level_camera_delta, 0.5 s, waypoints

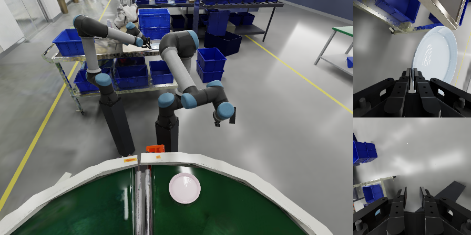R 256 741 784, 8 76 65, -10 65 -75, 24. L -277 695 1793, 50 79 35, 67 -61 42, 6. Camera 976, 0 69 72, 100 -1 0

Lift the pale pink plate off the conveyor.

R382554324500531500499 L402525635502469498494
